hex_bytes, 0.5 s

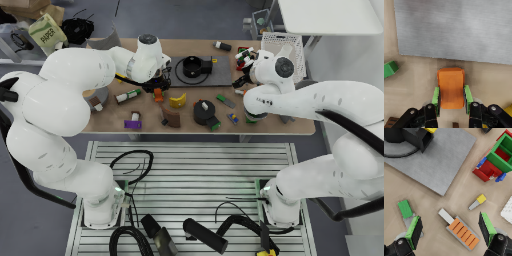R 251 889 680, -19 83 52, 80 -17 57, 82. L -151 977 646, -1 100 -2, 98 1 18, 35. Camera 1009, 2 91 43, 100 -2 0

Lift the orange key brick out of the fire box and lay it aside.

8008008008008008000008067F588481681280CFF5
